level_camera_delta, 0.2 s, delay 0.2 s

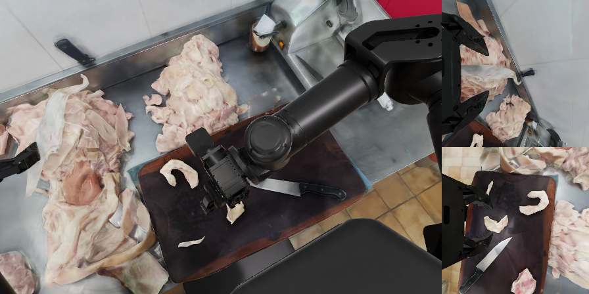R 10 698 115, 0 100 -1, 85 1 53, 66. L -483 591 246, 9 60 80, 99 2 -13, 95. Camera 807, 0 94 35, 100 0 0

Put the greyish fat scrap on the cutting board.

R492465515501500501501 L500500500500500500500
